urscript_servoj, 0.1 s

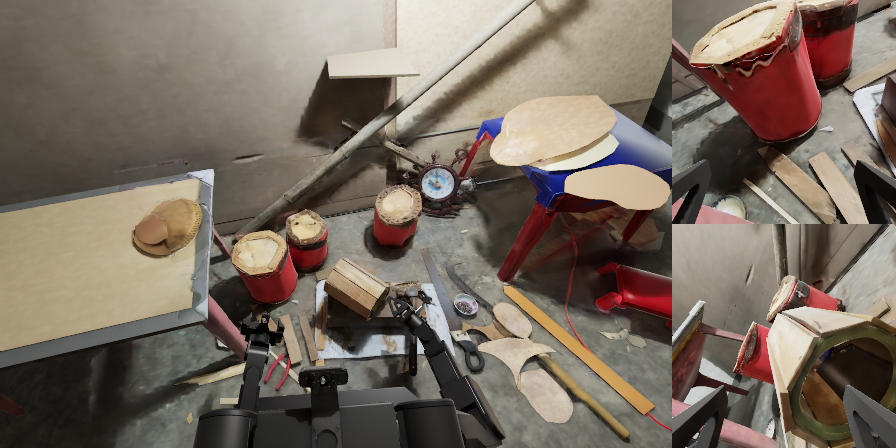R joints -7 32 18 -75 -95 24 17, 482 -248 283, 83 56 -6, 23 -43 -88, 78. L joints -4 -12 -5 104 -5 -3 -32, 441 231 290, 92 0 -39, -12 -95 -29, 99. Camera -94 -33 1430, 65 -1 -76, -5 -100 -3
servoj([-0.1165, 0.5644, 0.3204, -1.3083, -1.6525, 0.4110, 0.2938]) # right
rq_move(56) # right
servoj([-0.0713, -0.2026, -0.0811, 1.8172, -0.0913, -0.0554, -0.5621]) # left
rq_move(3) # left

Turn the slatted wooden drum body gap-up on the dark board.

servoj([-0.1553, 0.5084, 0.3088, -1.1855, -1.8878, 0.4140, 0.4386]) # right
rq_move(66) # right
